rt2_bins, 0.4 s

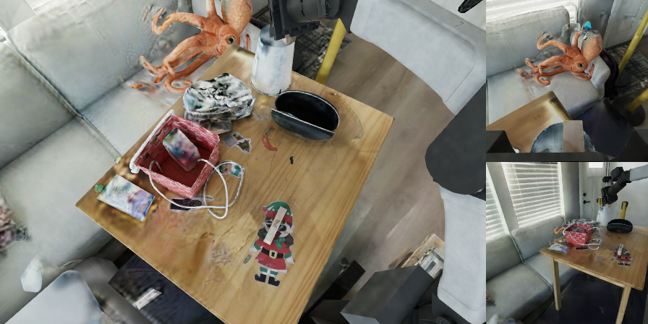R 598 -179 152, 78 -24 -57, -29 -96 0, 44. Camera 255 230 545, 34 -30 -89, -65 -76 1

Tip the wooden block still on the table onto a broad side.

0 127 128 128 128 128 128 102
